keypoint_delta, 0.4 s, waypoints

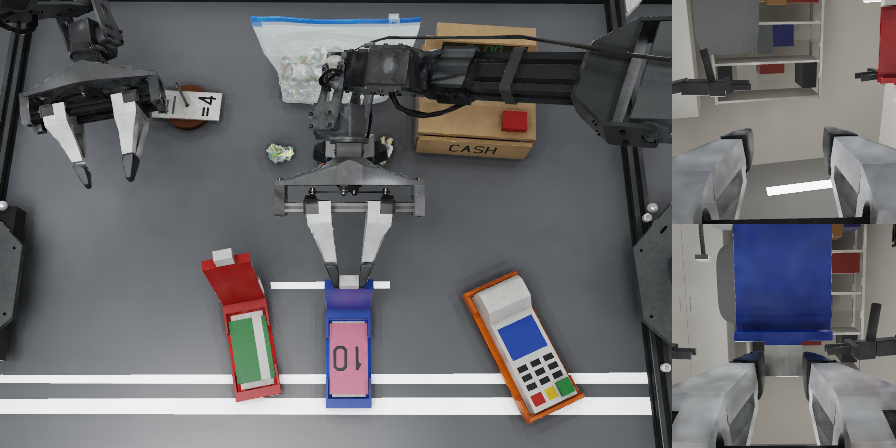R 8 682 142, 0 32 -95, 100 0 0, 20. L -259 695 262, 19 16 -97, 98 1 19, 39. Camera 826, -1 96 28, 100 1 0

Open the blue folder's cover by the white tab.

R500520518520468491481468491 L500500500504499501496499499
